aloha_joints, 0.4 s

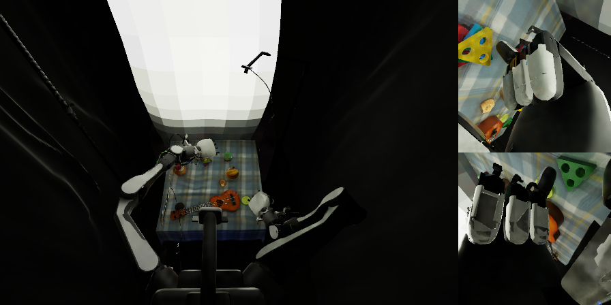R joints -69 -37 19 -141 -56 52, 277 -237 48, 0 -1 -100, -90 -43 0, 56, tips 40 115 72, 44 37 85, 26 79 3, 39 82 -12, 57 74 -22. L joints 21 -89 108 93 -32 1, 582 52 37, 0 -1 -100, 45 -89 1, 53, tips 21 -112 82, 23 -37 89, 19 -76 14, 35 -76 4, 52 -75 -7. Camera -110 -32 1122, 55 -4 -83, -4 -100 2
[0.371, -1.556, 1.886, 1.625, -0.563, 0.017, 0.57, 0.021, -0.112, 0.082, 0.023, -0.037, 0.089, 0.019, -0.076, 0.014, 0.035, -0.076, 0.004, 0.052, -0.075, -0.007, -1.210, -0.641, 0.330, -2.458, -0.979, 0.913, 0.60, 0.040, 0.115, 0.072, 0.044, 0.037, 0.085, 0.026, 0.079, 0.003, 0.039, 0.082, -0.012, 0.057, 0.074, -0.022]

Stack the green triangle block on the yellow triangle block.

[0.354, -1.540, 1.862, 1.659, -0.554, -0.015, 0.64, 0.021, -0.112, 0.082, 0.023, -0.037, 0.089, 0.019, -0.076, 0.014, 0.035, -0.076, 0.004, 0.052, -0.075, -0.007, -1.192, -0.671, 0.348, -2.449, -0.970, 0.897, 0.58, 0.040, 0.115, 0.072, 0.044, 0.038, 0.085, 0.026, 0.079, 0.003, 0.039, 0.082, -0.012, 0.057, 0.074, -0.022]
